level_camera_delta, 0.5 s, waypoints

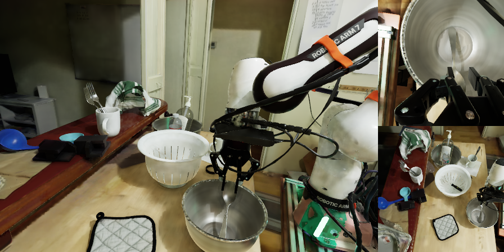R 135 345 454, -7 97 -25, -96 0 27, 32. Camera 477, 2 35 94, 100 -6 0

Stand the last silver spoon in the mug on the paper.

R498564481500500500499
